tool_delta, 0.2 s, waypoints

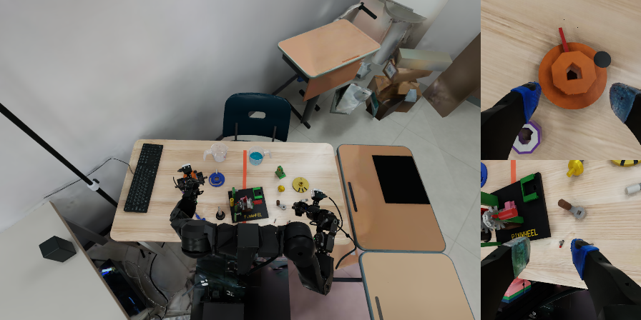R 279 1060 380, -31 76 57, 91 41 -4, 36. L -247 1220 593, -24 71 66, 94 -1 35, 62. Camera 1268, 2 87 50, 100 -2 0

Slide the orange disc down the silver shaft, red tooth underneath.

R500500500500500500501 L500500507500500501501
